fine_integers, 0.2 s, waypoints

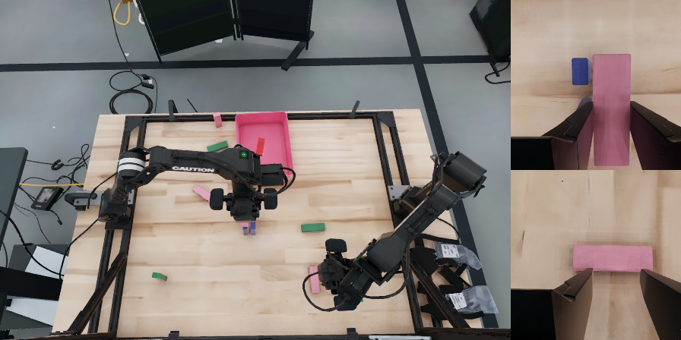R -208 -173 52, -2 46 -89, 100 4 0, 33. L -28 53 113, -24 1 -97, 1 100 1, 23. Camera -321 16 1036, 42 0 -91, -2 -100 -1
-20778,-17306,5228,-19043,-19911,-4711,3323,-2801,5324,11261,-146,-28981,-103,2322

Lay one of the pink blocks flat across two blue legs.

-20770,-17299,5233,-19042,-19910,-4724,3288,-2998,5312,10148,-59,-28984,-76,1222
